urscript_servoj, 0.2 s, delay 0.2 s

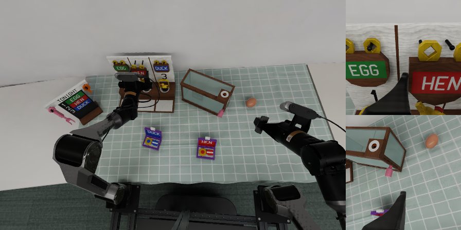R joints 12 45 -44 0 54 30, 217 -261 248, 60 11 -79, -23 -93 -30, 87. L joints -11 101 -49 -18 -36 14, 488 224 190, 97 -5 -25, -6 -100 -2, 70. Camera 0 0 850, 39 10 -91, 2 -100 -9
servoj([0.2088, 0.7902, -0.7765, 0.0030, 0.9496, 0.5200]) # right
rq_move(31) # right
servoj([-0.1889, 1.7659, -0.8518, -0.3088, -0.6295, 0.2498]) # left
rq_move(77) # left

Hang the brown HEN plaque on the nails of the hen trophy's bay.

rq_move(30) # right
servoj([-0.1898, 1.7780, -0.8788, -0.3144, -0.6544, 0.2360]) # left
rq_move(183) # left
